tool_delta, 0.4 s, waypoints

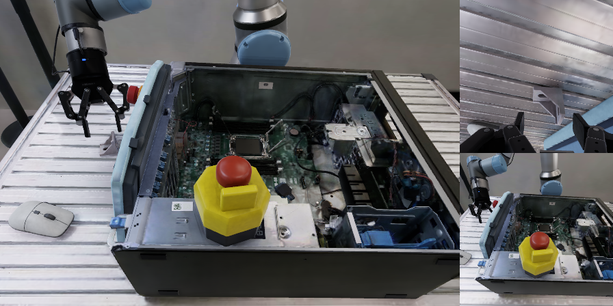R -258 430 459, 22 71 -67, 95 1 32, 62. Camera 480, 3 73 69, 100 -5 0

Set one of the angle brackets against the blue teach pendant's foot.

R484489487460512443499
